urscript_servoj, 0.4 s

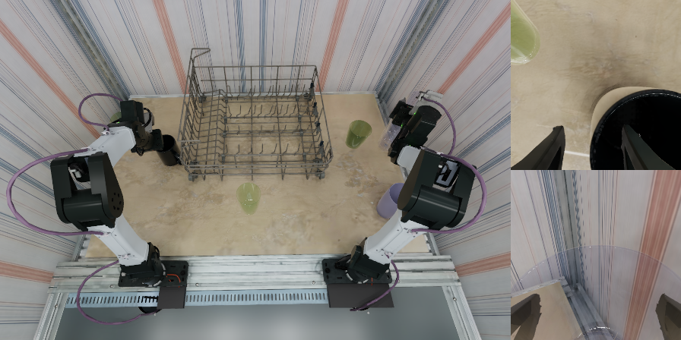R joints -24 102 56 39 3 1, 477 -533 219, 88 -46 -13, -47 -88 -1, 79. L joints 7 103 70 -29 -1 -3, 429 360 94, 47 9 -88, 18 -98 0, 39. Camera -112 -5 845, 49 0 -87, -1 -100 -1
servoj([-0.4127, 1.7817, 0.9722, 0.6881, 0.0598, 0.0208]) # right
rq_move(33) # right
servoj([0.1162, 1.7953, 1.2201, -0.4989, -0.0161, -0.0531]) # left
rq_move(146) # left

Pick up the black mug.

servoj([-0.4135, 1.8833, 0.8960, 0.8517, 0.0347, 0.0050]) # right
rq_move(146) # right
servoj([0.1129, 1.8216, 1.2026, -0.4339, -0.0266, -0.0615]) # left
rq_move(143) # left
